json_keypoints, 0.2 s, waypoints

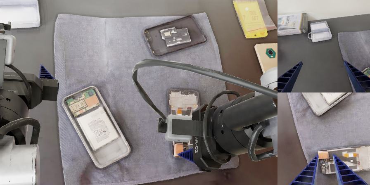R 275 -91 39, 5 26 -96, 98 -18 1, 37. L 441 234 97, 81 -9 -58, -12 -99 -1, 103. Camera 157 194 705, 32 -29 -90, -15 -96 25
{"right": {"points": [268.7, -122.8, 154.7, 247.0, -86.3, 38.9, 303.2, -96.6, 39.2]}, "left": {"points": [343.6, 245.2, 166.9, 433.3, 173.0, 96.4, 448.3, 295.5, 98.2]}}

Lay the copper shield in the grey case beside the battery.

{"right": {"points": [264.5, -128.5, 151.6, 241.7, -93.7, 35.5, 297.9, -102.0, 35.9]}}
